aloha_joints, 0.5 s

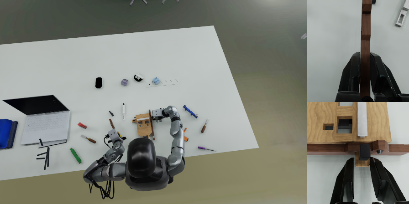R joints -78 -25 106 77 71 -30 72, 328 -58 20, -6 70 -71, 100 8 0, 20. L joints -2 65 -26 -46 -85 5 75, 223 209 55, 66 27 -70, 39 -92 1, 12. Camera 24 -35 1083, 38 -3 -93, -7 -100 0
[-0.028, 1.142, -0.449, -0.807, -1.478, 0.084, 1.307, 0.15, -1.362, -0.445, 1.842, 1.353, 1.245, -0.518, 1.250, 0.24]

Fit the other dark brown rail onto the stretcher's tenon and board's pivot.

[-0.397, 0.958, -0.645, -0.683, -1.523, 0.350, 1.333, 0.00, -1.360, -0.445, 1.836, 1.353, 1.240, -0.518, 1.250, 0.00]
